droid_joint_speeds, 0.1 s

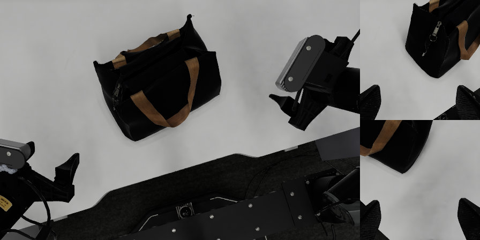R joints 21 56 -60 3 66 -28, 222 -216 293, 47 25 -85, 68 -71 17, 74. L joints -21 48 -49 -10 56 10, 207 194 272, 51 -38 -77, -50 -86 9, 74. Camera 105 4 868, 17 -5 -98, -27 -96 0

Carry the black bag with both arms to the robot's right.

[0.20, 0.61, -0.30, -0.10, -0.02, -0.15, 0.33, -0.18, 0.50, -0.20, -0.04, -0.09, 0.12, 0.33]
